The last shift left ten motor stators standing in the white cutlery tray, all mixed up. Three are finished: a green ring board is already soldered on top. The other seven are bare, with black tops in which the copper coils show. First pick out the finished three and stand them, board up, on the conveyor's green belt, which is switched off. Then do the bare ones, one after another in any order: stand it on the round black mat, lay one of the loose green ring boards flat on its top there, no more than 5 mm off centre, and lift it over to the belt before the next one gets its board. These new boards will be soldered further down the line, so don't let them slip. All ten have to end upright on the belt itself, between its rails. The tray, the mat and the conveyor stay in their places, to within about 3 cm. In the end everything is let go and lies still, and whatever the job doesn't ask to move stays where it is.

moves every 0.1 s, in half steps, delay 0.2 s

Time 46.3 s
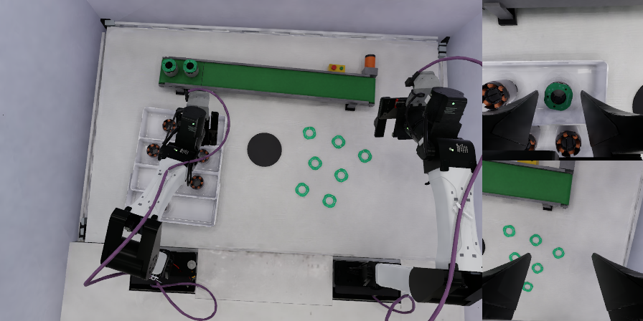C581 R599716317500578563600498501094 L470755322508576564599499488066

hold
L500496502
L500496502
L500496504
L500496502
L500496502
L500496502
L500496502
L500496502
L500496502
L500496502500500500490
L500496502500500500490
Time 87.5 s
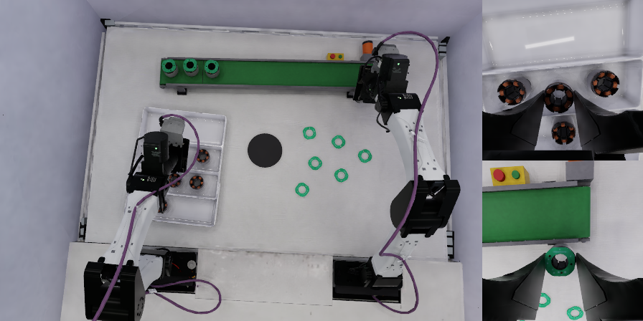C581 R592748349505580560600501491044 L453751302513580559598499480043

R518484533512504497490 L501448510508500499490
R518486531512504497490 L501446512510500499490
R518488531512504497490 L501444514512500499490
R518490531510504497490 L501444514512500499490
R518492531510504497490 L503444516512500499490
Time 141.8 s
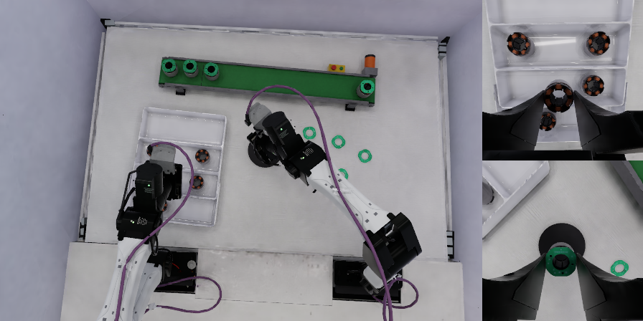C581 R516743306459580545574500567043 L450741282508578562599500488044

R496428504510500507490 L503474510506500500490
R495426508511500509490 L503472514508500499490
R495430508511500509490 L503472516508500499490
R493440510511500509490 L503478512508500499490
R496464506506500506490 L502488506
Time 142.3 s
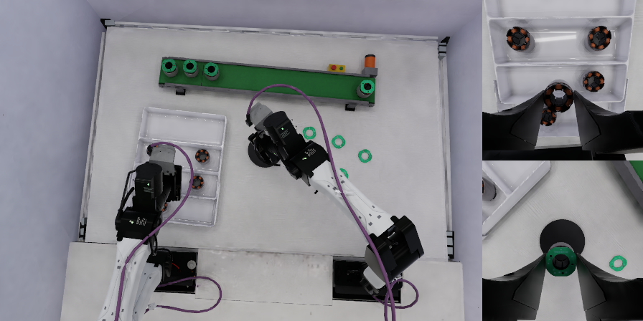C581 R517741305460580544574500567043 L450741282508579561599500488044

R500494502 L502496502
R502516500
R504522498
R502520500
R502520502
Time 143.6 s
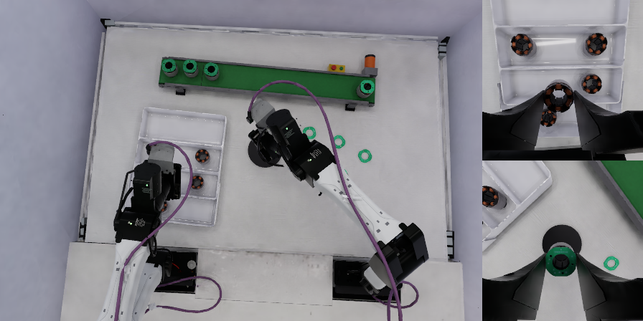C581 R516735306457577547574500567043 L450739283508577563599500488044

R521500513502508502490
R542498523502516502490
R562498534502524502490
R579492543504530504490
R583484547506534504490
R581478547508534505490
R577468545510532505490
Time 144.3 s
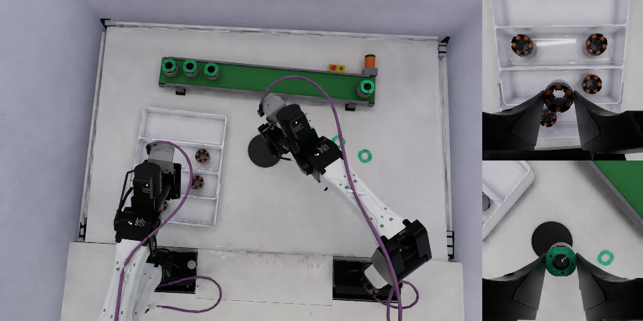C581 R524738311463579549581501559043 L450739283508577563599500488044

R577464547512532507490
R579462545514534507490
R581462545514534507490
R581460545514534505490
R579458547514534505490
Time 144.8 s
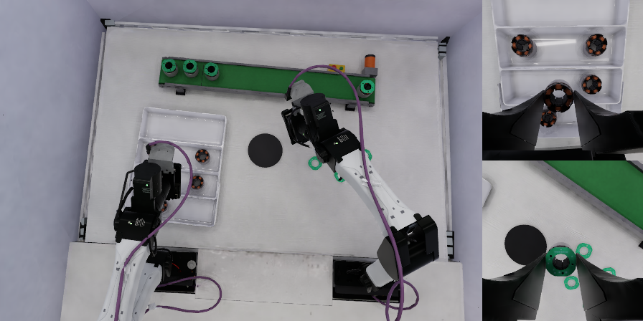C581 R539739319473579556591501541043 L450739283508577563599500488044

R581458547514534505490
R579460549516534503490
R579460551516534503490
R580460555516534503490
R578462557516534503490
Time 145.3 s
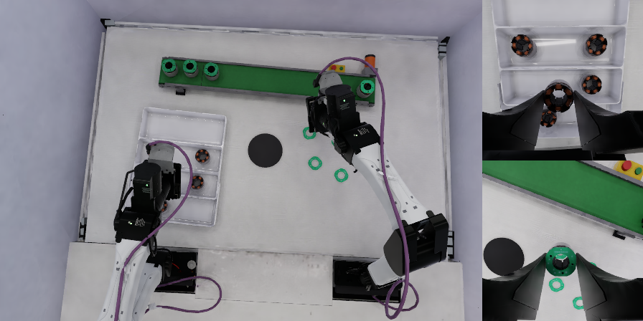C581 R556739328486577562598501520043 L450739283508577563599500488044

R580462561516534503490
R577468569514534501490
R573474571512532501490
R561480580512530499490
R551482581510526499490
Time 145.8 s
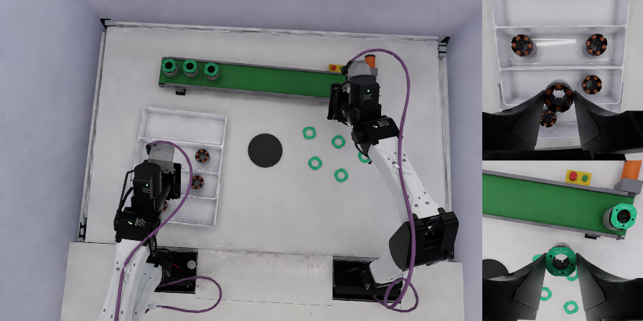C581 R571736337498574567600502500043 L450739283508577563599500488044

R530486586506518500490
R513490583504512498490
R506492560500506498490
R502510534496504496490
R505520516492504497490
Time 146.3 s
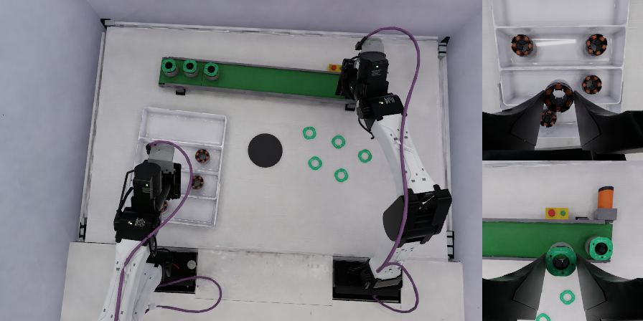C581 R576736354505571570599503490043 L450739283508577563599500488044

R505522516492504497490
R505514514496504498490
R507510508496504498490
R506506502
R506502504500502498490
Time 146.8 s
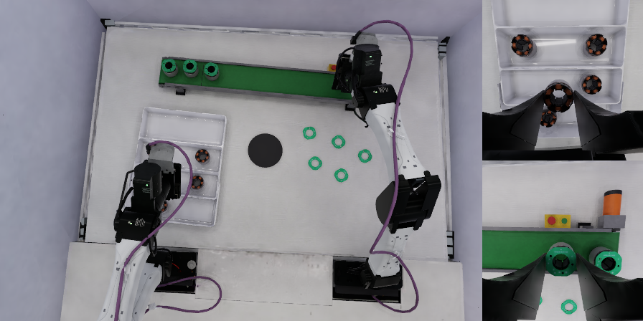C581 R576743356505575566599502490043 L450739283508577563599500488044

R506506506500502496490
R506504506
R506506506498502496490
R506506506
R506502506
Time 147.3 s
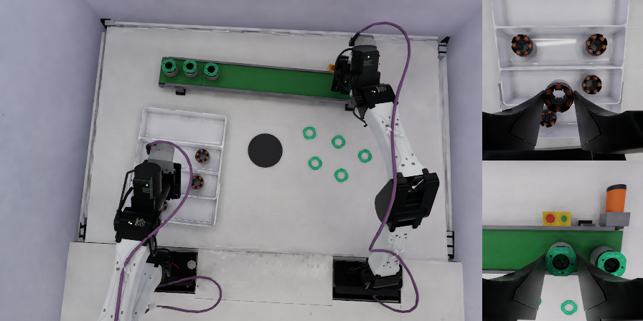C581 R576745355506577564599501490043 L450739283508577563599500488044

R506496506
R506492506
R506492506
R506490506
R506490506
R506490506
R506492506
R504492506
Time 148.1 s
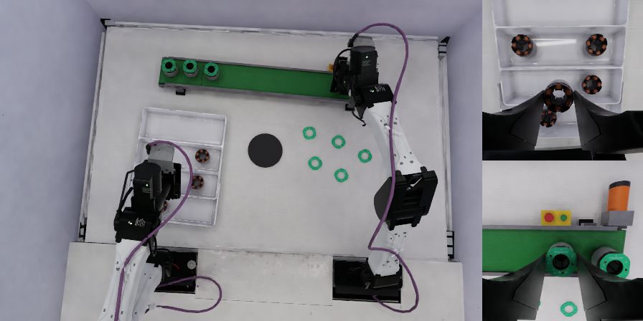C581 R576747355506577563599501489043 L450739283508577563599500488044

R502492506
R502492506
R500492504
R500496502
hold
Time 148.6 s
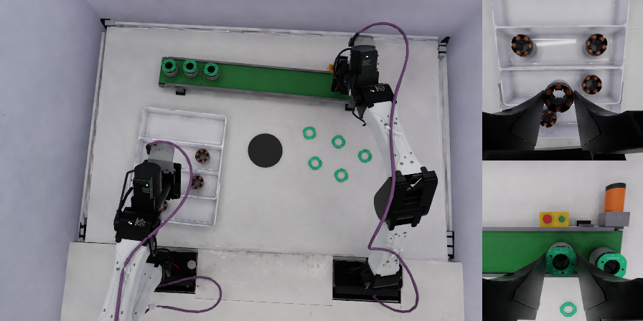C581 R576746356507577564599500489043 L450739283508577563599500488044

hold
R500506500498500500490
R500512500
R500514500
R502520496494500500490
R500522496
R500520496
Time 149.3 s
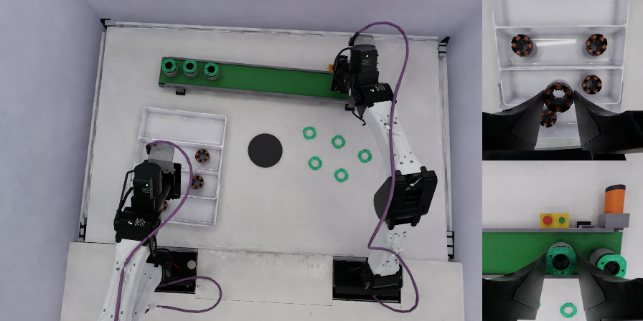C581 R576746356507577564599500489043 L450739283508577563599500488044

R502512496
R500506496
R500506496
R500506496
R502506494
R502506494
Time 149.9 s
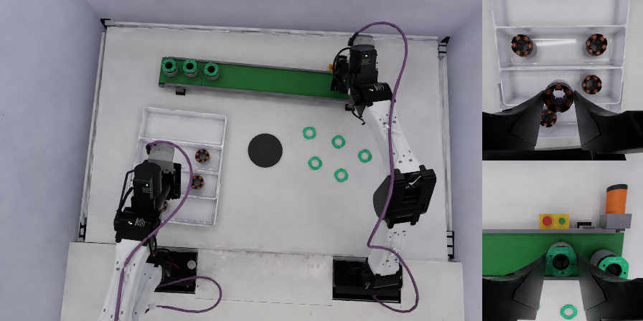C581 R576747357507577564599500489043 L450739283508577563599500488044

R501508492
R502508494
R500508494
R500506494
R500506496
R498506496
R498506496
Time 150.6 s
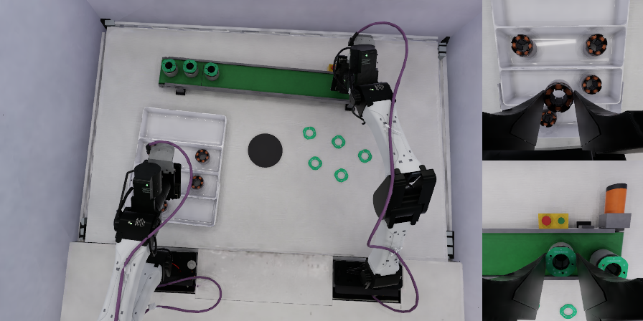C581 R577747357508577563599500488043 L450739283508577563599500488044

R498506496
R498506496
R498506496
R498506496
R500504496
R500504496
R500502496500500500514 L523502509500502500490
R500500496500500500514 L545504515500506500490
R500492498502500500514 L572504525500510498490
R500486498 L582498535504510498490
R498462498 L585488545508506497490
R498438498506500502500 L588474552512504495490
R498410498510500501500 L590464562516504493490
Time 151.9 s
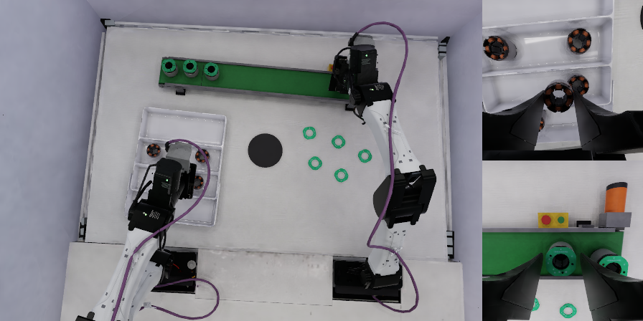C581 R577748356508578562599499488056 L461745283512582556598501479044

R498390498512500501500 L590462564518504493490
R497382480512500501500 L592466560516504493490
R494370466514500501500 L594468558514504493490
R494386440512498501500 L596468556514506493490
R495402422512498501500 L596468558514506493490
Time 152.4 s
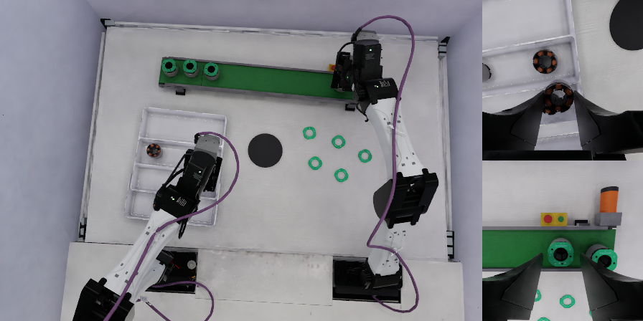C581 R577740355508578562599499488056 L476745289515581556596501472044

R494444404508492501516 L596468556513506491490
R490474406508486501516 L598470556511506491490
R485494417510480501512 L598470554511508491490
R481500427512474501500 L600470554512508493490
R479500431514468501500 L599472550510508493490
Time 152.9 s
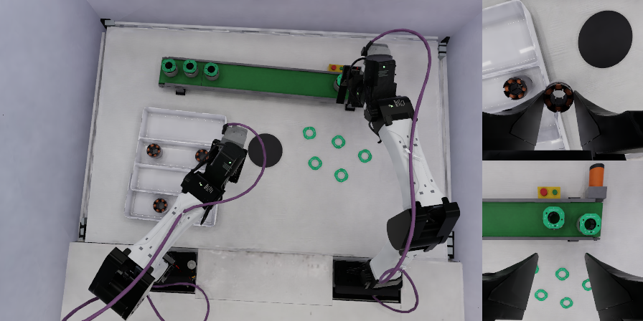C581 R579732337507579561600499490072 L494747296520581556594501465044

R480496433516466503500 L599476550510508493490
R480496433518466503500 L595488548510508493490
R484496433518466503500 L591498544510508493490
R486500433518466501500 L579516539510508493490
R488504433516466501500 L571524537510506493490
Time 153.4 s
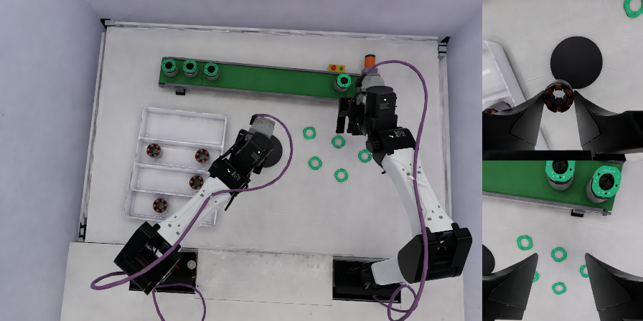C581 R578739320496580559600500505072 L511749303525580554591500458044

R490508433514466501500 L554522533510504493490
R489512431514466501500 L544516531509502491490
R489514431514466501500 L536500528511500491490
R493518428512466501500 L528500522509500491490
R493520430512468501500 L519500515506500496490
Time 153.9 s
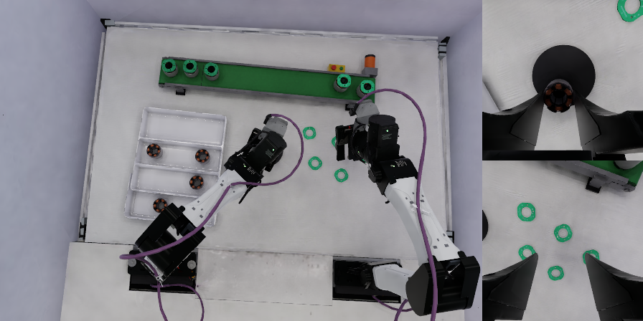C581 R577744304486580558597501523072 L518758306527579554590500456044

R493524430512468501500 L515500509
R492536432512468501500 L510500505
R490544437512470501500 L508500503
R491548456512476501500 L508500503502500500514
R492546474512480503500 L508500503502500500513
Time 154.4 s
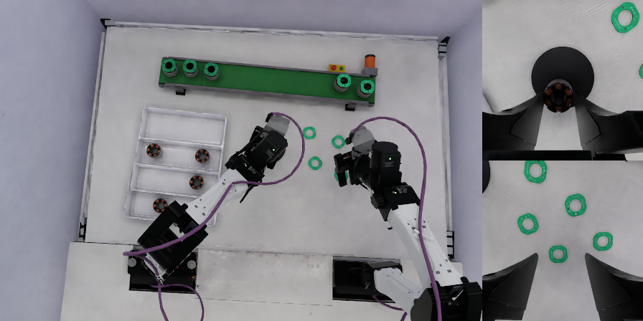C581 R577750290478580555593501536072 L519758307528578556590499456044

R492524497514486503500 L508500503502500500513
R492508507514490503500 L506496504
R493516509512492503500 L498470494
R492534503508492501500 L491448485
R494546496506494502500 L484426471
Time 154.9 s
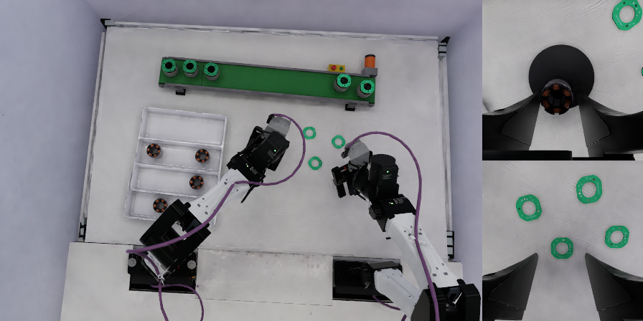C581 R577757285474579555591501543072 L520760307528578556590500455056

R494546494504494502500 L477404459
R494526498506494502500 L475394462
R494510504510494501500 L472402466
R494504502508494501500 L450430465498498502500
R494504498506494502500 L430448465500496502500
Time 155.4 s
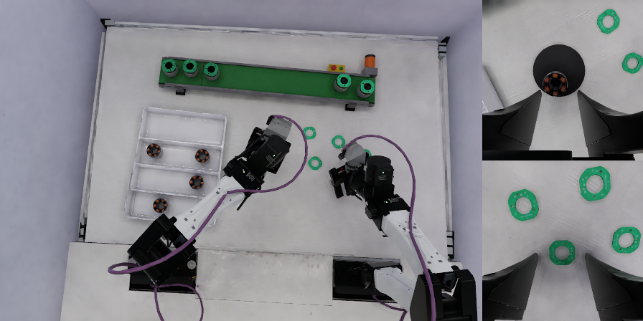C581 R577763285473579555590501543072 L520747303530576558589499455056

R494506494504496502500 L409466460502496500510
R494508494504496502500 L395482455504496502510
R496506494504496502500 L387498461504494502508
R498504496 L392504467506496502500
L400502470508498499500
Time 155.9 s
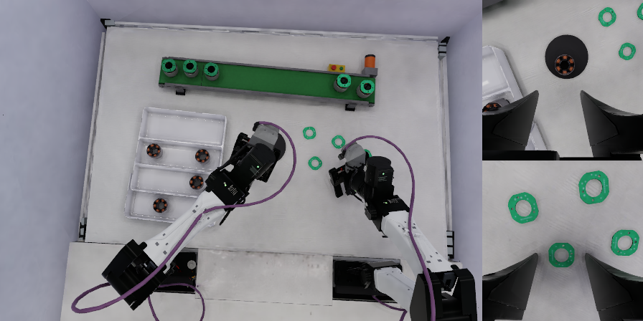C581 R577763286472578557590500544072 L507738296530574561591499458065

R498500496 L404500472510500497500
R500502494 L408498472512500495500
R500502494 L408502470512502495500
R500502494 L410506468510502497500
R500502494 L416510467510504497500
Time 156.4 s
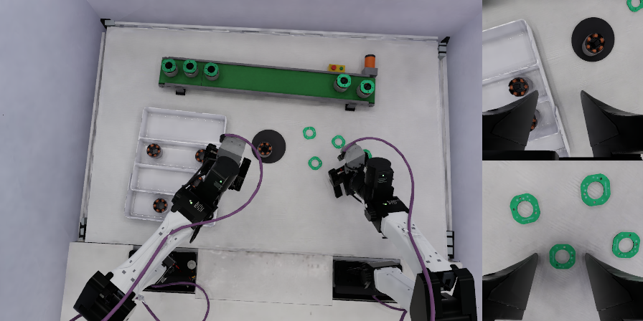C581 R576763286471577558589500545072 L489737291527569567593499462066

R502502494 L440512476506504500500
R502502494 L450520475504506500500
R502502496 L459526479502506500500
R502502496 L456532477500506502500
L461526479502506500500
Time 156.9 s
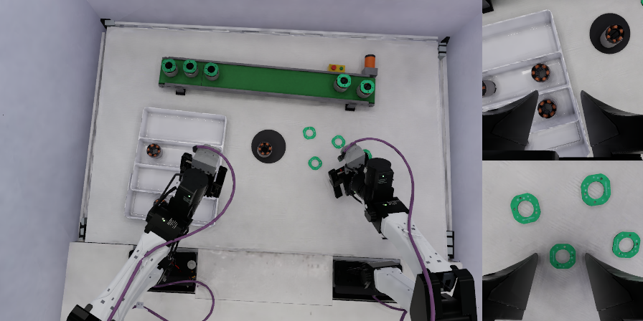C581 R576763286471576558589500545072 L477737288528565571593499464066

L473526484502506500500
L481530485502506500500
L485532487500506500500
L487532489500506500500
L487528491
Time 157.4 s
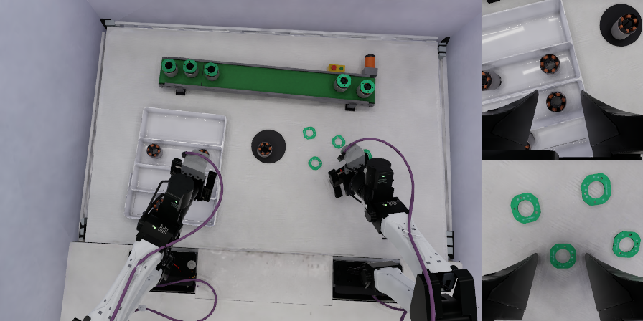C581 R576763286471576558589500545072 L471741286527564572594499465066

L489526491
L491522491
L493518492
L493514492
L495514492
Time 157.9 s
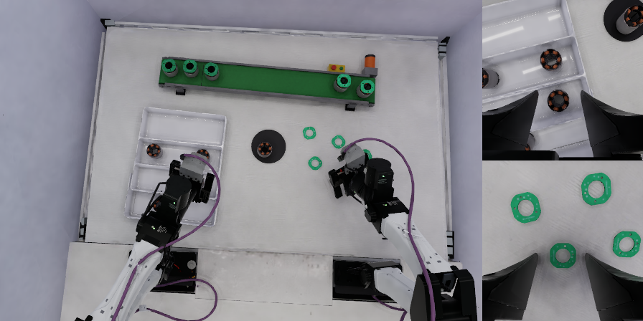C581 R576763286471577558589500545072 L470743285528564572594499465066

L493514490
L493516490
L495512492
L498506496
hold
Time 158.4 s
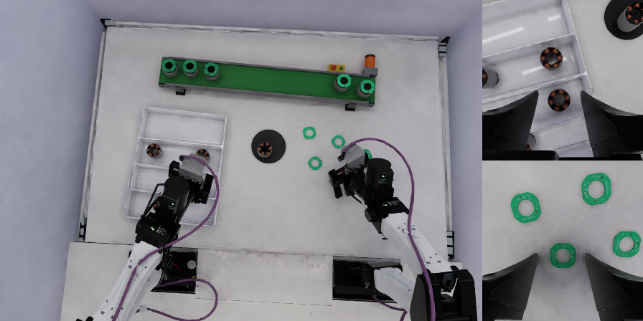C581 R576763286471577557589500545072 L469744285528564572593499464066

hold
hold
hold
hold
R502500500500500500460
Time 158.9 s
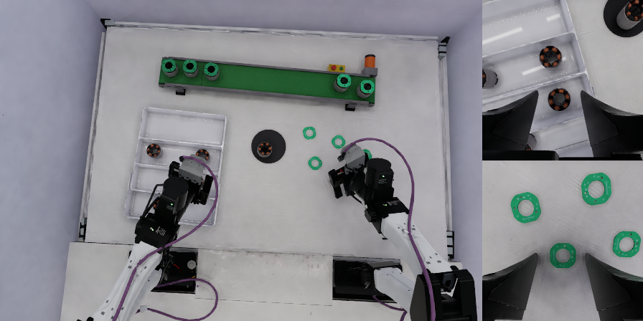C581 R576763286471577557589500545072 L469745284530564571593499462066

R504500502500500500460
R504502500500500500460
R502502500500500500462
R502502500500500500462
R502502500500500500462
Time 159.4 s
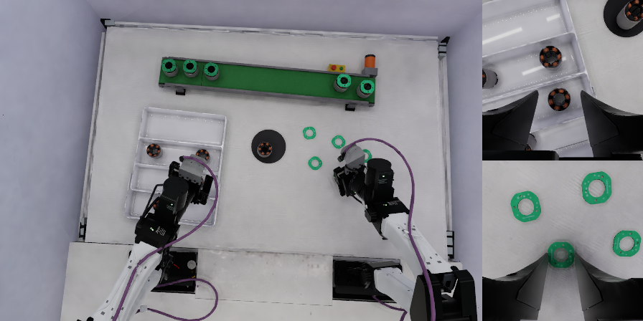C581 R576763285471577557589500545039 L469745284530564571593499462066

R502480500
R502456500
R498428502
R491402515
R476386534512498501490
R466386536512496501490
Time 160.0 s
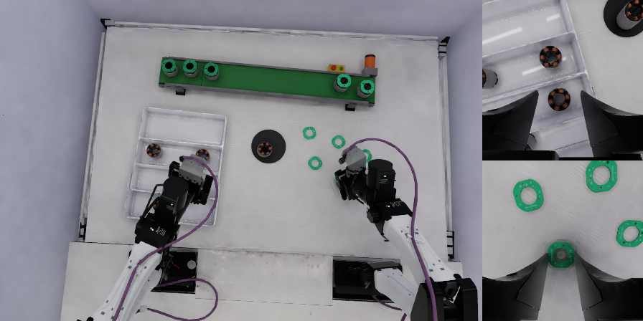C581 R577761282472580553589502545039 L469745284530564571593499462066

R446406532508494501490
R432420529508492501490
R420438533508492503490
R412452538508494503490
R409466544508494503490
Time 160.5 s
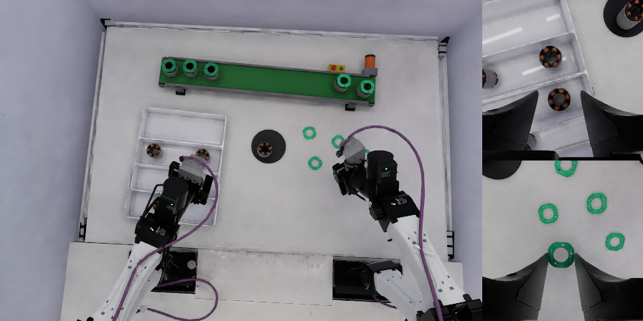C581 R568745285469580552586501551039 L469745284530564571593499462066

R407472546510496503490
R405470550512496505490
R401468555514496507490
R398466559517494509490
R396466559519494509490
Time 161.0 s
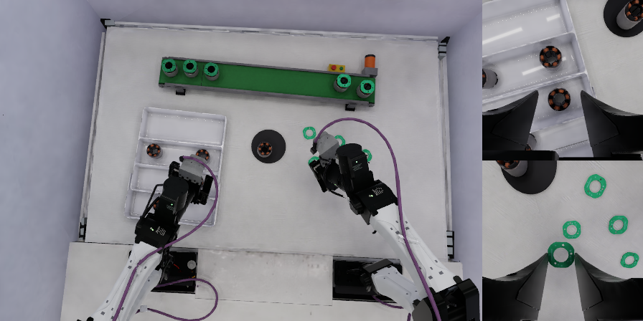C581 R555745286466582546582501557039 L469745284530564571593499462066

R392464561519494511490 L500522496492500505500
R394462561521494511490 L497538492484500507500
R414462558521498513490 L497540492484500507500
R421464551519498513490 L497540490484500507500
R429466549519500513490 L497536490486500507500
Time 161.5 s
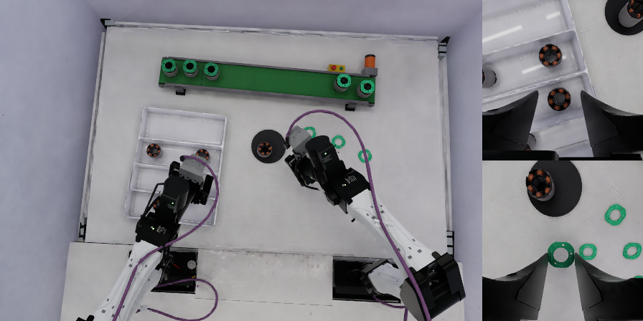C581 R540745290464583543577501564039 L469747284529566569593499462066

R427466549519498513490 L497530492488500505500
R431470545519498513490 L497532490486500507500
R441468542517500513490 L497526492488500505500
R447470542517500513490 L500520494490500505500
R449470541519502513490 L500518494492500503500
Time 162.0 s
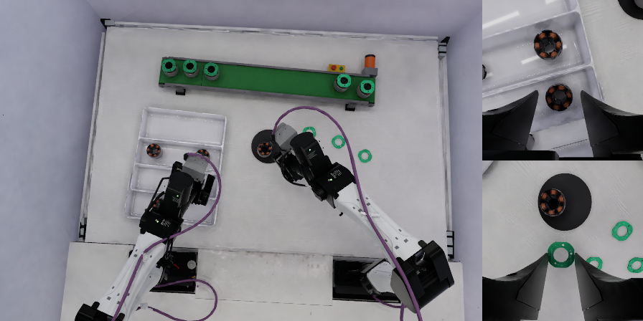C581 R532746292462583542575501566039 L468753282526573563593499463066

R448474539519500513490 L500516494492500503500
R446476538519500513490 L500516496494500502500
R446476540519500513490 L500516494492500503500
R449472541519500515490 L500514496494500502500
R453466541519502515490 L500510496
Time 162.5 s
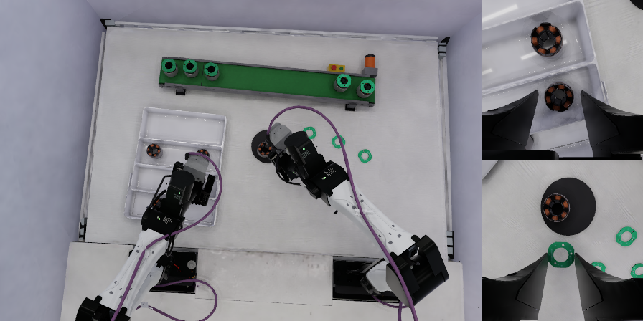C581 R530748293462583541574501567039 L468755282525576561593500463066

R456462539519502515490 L502508498
R458460539519502515490 L502506498
R458460537519502515490 L502506498
R458462537519502515490 L502506498
R462466535517502513490 L502506498
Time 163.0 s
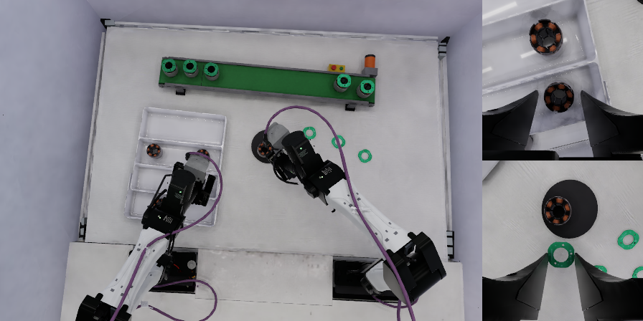C581 R528749294462583541574501567039 L468756281524577560593500463066

R474476526513502509490
R487486517508502505490
R497496508
hold
hold
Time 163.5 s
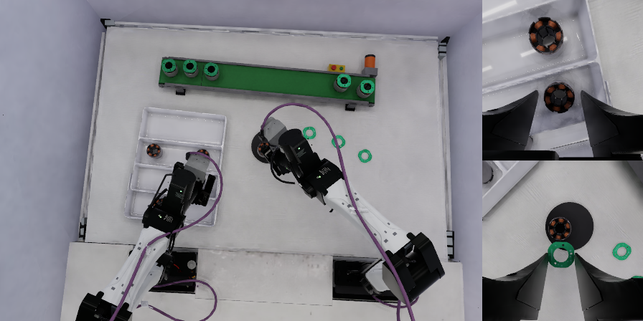C581 R523744298458577548575500566039 L468757281524577559593500463066

R504504496
R504504496
R504504496
R504504496
R504504496
R504504496
R504504496
R504504496
R487508509
R473510520
R470510524
R468508526
R473502522
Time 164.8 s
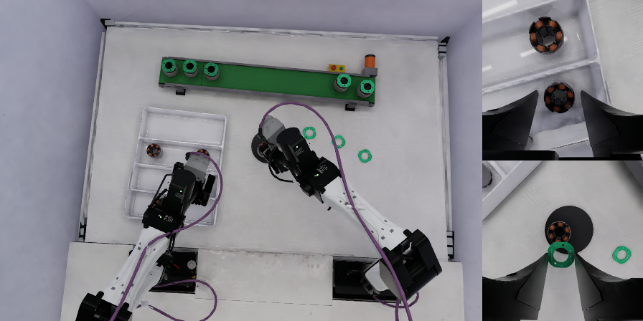C581 R522746300458577548575500567039 L468757281524577559593500463066

R475500522
R477500520
R483502513
R487502513
R487504513
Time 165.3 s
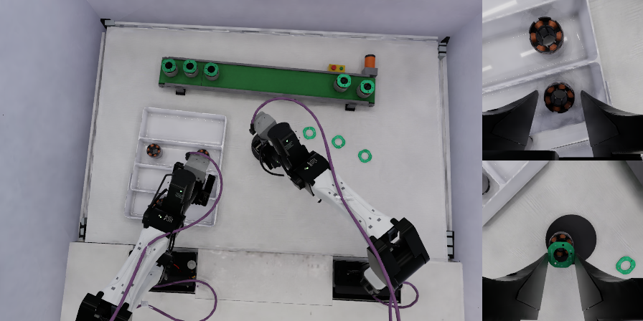C581 R518749303459578546574500567039 L468757281524577559593500463066

R487500513
R489504513
R491506511
R491504509
R492504507
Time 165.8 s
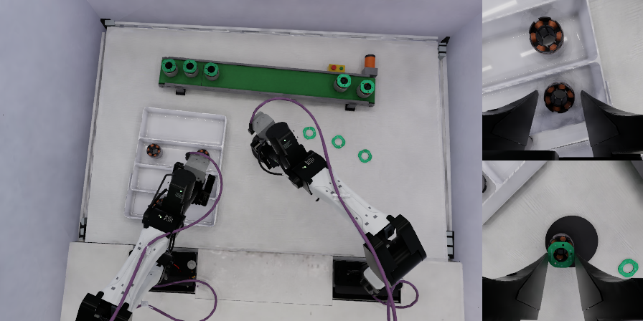C581 R517751303458578547574500567039 L468757281524577559593500463066

R494504504
R496504502
R496504502
R496504502
R496506500
R498504500
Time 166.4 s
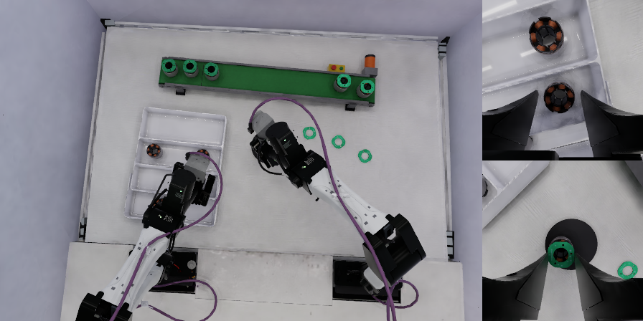C581 R517750304458577548574500567039 L468757281524577559593500463066

hold
hold
hold
R502502498
R502502498
R502502498
R502502498
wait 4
R500500500500500500518
R502502500500500500518
R502500500500500500518
